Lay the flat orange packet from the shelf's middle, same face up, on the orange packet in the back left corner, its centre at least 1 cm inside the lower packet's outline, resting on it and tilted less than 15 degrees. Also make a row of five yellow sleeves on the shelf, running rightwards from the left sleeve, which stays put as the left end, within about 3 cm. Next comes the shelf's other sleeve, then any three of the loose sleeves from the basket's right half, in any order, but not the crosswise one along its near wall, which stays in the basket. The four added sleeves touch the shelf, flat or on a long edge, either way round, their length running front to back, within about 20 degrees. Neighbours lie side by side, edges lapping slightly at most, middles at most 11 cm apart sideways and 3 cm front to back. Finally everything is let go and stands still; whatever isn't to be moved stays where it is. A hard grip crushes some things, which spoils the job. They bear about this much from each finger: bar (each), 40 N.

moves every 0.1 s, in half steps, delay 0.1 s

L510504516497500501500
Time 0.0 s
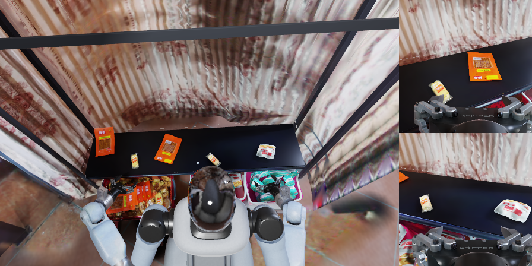C559 R586811363474558577595501531104e582771217 L397810363532555577593499463103e425786235

L519508534
L544514570494500504494
L559522595488500506494e453512553
L575518611488504506490e441516572
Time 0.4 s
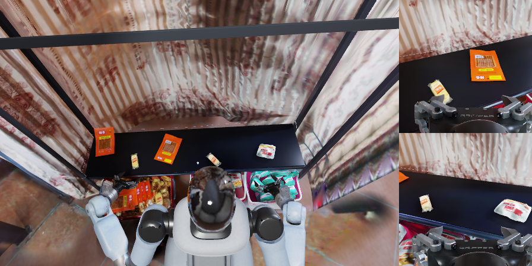C559 R586811363474558577595501531104e582771217 L401814373529560575594499465101e420787239

L575522611487502505493
L576524614488502503490
L576554605477500507493e282326618
L584568607473500509491e331360672
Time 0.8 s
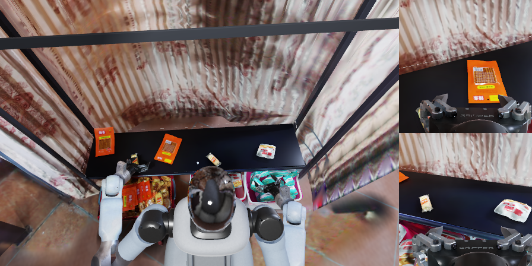C559 R586811363474558577595501531104e582771217 L413814396528563572594499465091e396776253

L574560609477500511494e389398700
L565544611481502511491
L561534613485500508493
L565528624485500508490e504464695
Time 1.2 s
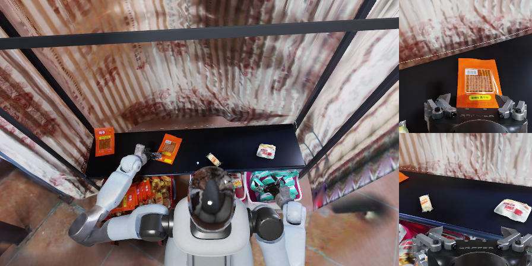C559 R586811363474558577595501531104e582771217 L428825416524574563594498466081e376758286

L565528633484500510493e522450705
L562532636483498512491e541448706
L558534638485498513494e560446699
L546544631481498516493e580440691
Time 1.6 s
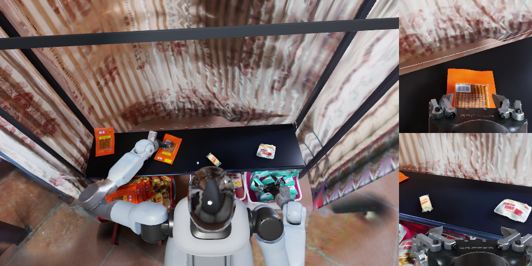C559 R586811363474558577595501531104e582771217 L442832435522581554594496467071e381753317

L532550615481498516495
L510560582480498515500
L503566559479498512500e600448612
L490548540486498511500
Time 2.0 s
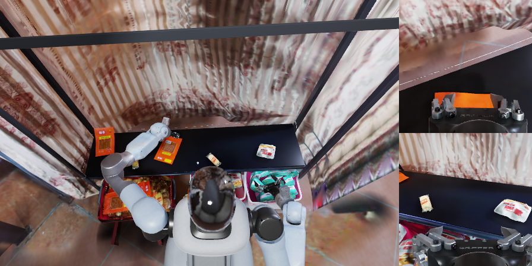C559 R586811363474558577595501531104e582771217 L452844453517590541594497467066e398744348

L481528531493498510500
L485514513496498505500
L494506504e511490510
hold
